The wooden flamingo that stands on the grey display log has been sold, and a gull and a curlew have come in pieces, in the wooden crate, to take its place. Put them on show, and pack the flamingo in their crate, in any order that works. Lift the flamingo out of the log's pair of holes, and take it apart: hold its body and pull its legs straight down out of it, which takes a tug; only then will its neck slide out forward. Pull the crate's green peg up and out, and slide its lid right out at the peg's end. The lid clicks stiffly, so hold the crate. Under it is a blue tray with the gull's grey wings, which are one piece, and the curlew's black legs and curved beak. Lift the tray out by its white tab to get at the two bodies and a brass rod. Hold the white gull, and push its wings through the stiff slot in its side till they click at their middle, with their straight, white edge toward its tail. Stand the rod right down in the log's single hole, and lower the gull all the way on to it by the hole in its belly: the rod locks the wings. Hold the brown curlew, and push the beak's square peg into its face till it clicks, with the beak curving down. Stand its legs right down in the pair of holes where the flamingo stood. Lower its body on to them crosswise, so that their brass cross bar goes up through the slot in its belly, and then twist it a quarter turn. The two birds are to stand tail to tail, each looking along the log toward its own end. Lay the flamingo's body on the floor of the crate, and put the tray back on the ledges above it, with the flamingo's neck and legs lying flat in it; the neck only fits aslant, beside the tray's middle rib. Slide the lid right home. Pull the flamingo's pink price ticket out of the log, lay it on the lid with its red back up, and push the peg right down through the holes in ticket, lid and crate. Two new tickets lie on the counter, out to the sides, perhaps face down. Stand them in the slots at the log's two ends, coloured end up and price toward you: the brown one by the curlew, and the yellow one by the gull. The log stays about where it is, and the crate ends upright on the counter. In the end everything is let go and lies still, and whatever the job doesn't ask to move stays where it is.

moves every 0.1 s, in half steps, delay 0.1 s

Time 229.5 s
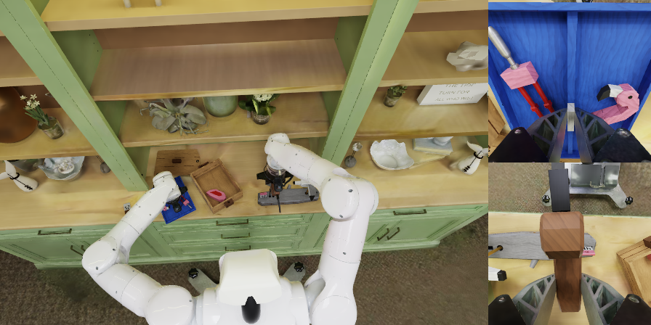C557 R526774399499600510400500492026e562665330 L410807398484595528412500452007e390723306

L531436510505504506493
L538430511506504504493
L545424517506504504493
L552424518507502506493
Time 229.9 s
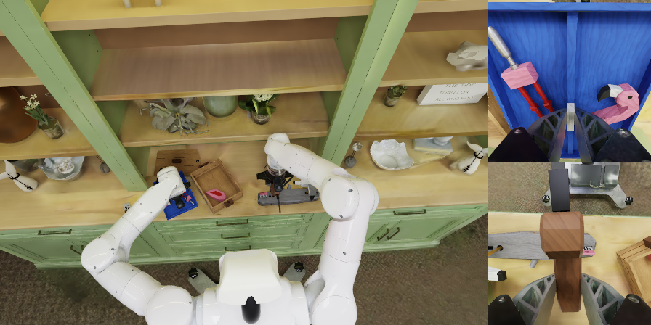C557 R526774399499600510400500492026e562665330 L415795399481593531411497454007e391720308

L564440521506502504493
L570458523e531464545
L547480516e523460531
L540494521501498502493
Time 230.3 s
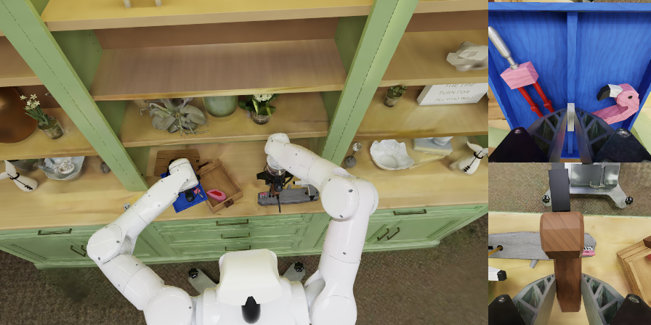C557 R526774399499600510400500492026e562665330 L427784403480592534411497454007e396716315

L552510523497494499493
L557510518
L553518520499496498493e541480537
L556528523498494496493e549478540
